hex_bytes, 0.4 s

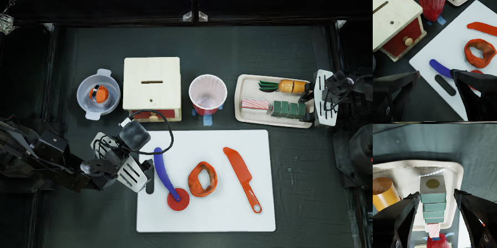R 320 952 359, -23 97 1, -11 -2 -99, 48. L -111 848 210, 42 80 42, 71 0 -70, 47. Camera 991, 0 95 32, 100 0 0

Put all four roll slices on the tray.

7A38025628147E281236380080080080080080036D
